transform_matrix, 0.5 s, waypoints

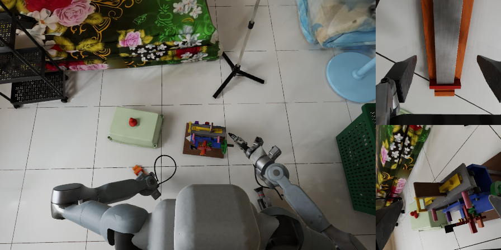R 398 -176 317, 68 49 -54, -25 -54 -80, 100. L 227 294 36, 21 19 -96, -68 73 -1, 70. Camera 59 51 1515, 32 0 -95, 0 -100 0
right matrix: 0.685 -0.253 0.683 0.398 -0.686 -0.540 0.488 -0.176 0.246 -0.803 -0.543 0.317; gripper: 0.100
left matrix: -0.702 -0.680 0.209 0.227 -0.654 0.733 0.187 0.294 -0.281 -0.005 -0.960 0.036; gripper: 0.070

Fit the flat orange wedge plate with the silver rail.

right matrix: 0.684 -0.252 0.684 0.398 -0.686 -0.539 0.488 -0.176 0.246 -0.804 -0.542 0.317; gripper: 0.101
left matrix: -0.696 -0.687 0.209 0.232 -0.660 0.727 0.189 0.299 -0.282 -0.006 -0.959 0.015; gripper: 0.068
